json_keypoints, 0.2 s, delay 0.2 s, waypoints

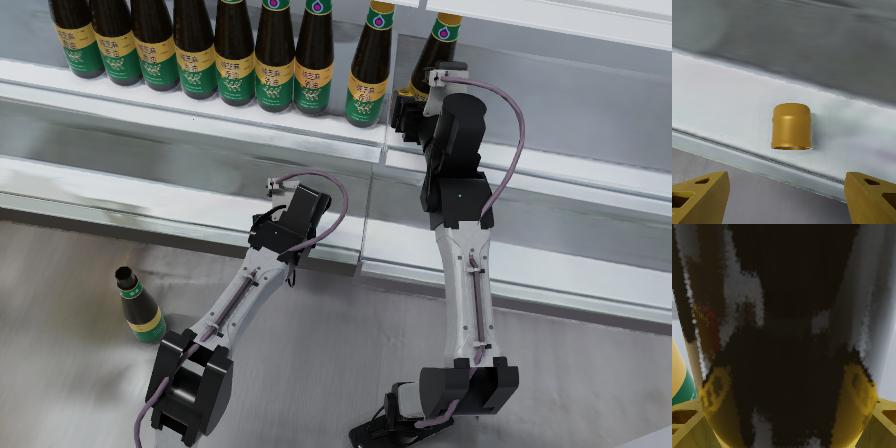R 388 -377 484, 92 -35 -18, -36 -93 0, 61. L 412 -143 194, 67 -16 -72, -26 -97 -2, 60. Camera -130 81 1108, 46 -30 -84, -41 -91 10
{"right": {"points": [277.1, -335.1, 505.6, 402.0, -339.1, 484.3, 373.1, -415.2, 484.5]}, "left": {"points": [330.5, -123.4, 280.0, 401.2, -182.0, 192.9, 421.8, -104.3, 194.5]}}

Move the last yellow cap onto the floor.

{"right": {"points": [277.7, -335.9, 501.9, 405.6, -331.5, 480.2, 370.4, -424.3, 480.9]}, "left": {"points": [330.5, -123.5, 280.7, 400.1, -182.1, 192.8, 421.6, -104.7, 195.0]}}
